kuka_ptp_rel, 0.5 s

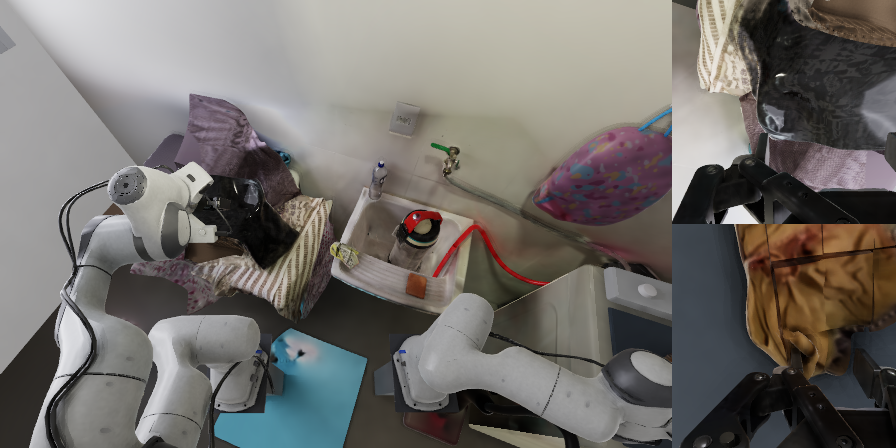R joints 52 -69 -106 -58 -64 92 12, -53 -1067 184, 1 0 -100, 100 7 1, 45. L joints 1 -63 8 -161 2 126 4, 349 352 381, 46 -2 -89, 0 100 -2, 87. Camera -134 11 1106, 51 -2 -86, 0 -100 3

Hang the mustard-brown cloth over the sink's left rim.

R: PTP_REL {A1 0.13, A2 0.05, A3 -0.13, A4 0.09, A5 -0.11, A6 0.00, A7 0.26}
R: GRIP(0.4)
